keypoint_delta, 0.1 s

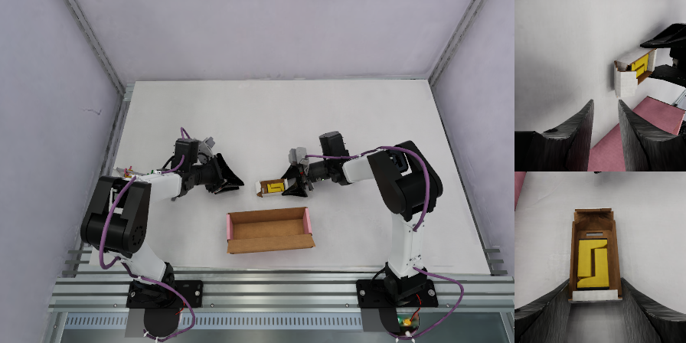R 47 928 482, -95 31 -8, -8 0 100, 45. L -95 902 479, 69 61 39, 65 -76 3, 23. Camera 946, -3 87 50, 100 4 0

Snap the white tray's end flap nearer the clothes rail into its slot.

R500500500499500507501500493 L503504499498500501504494501
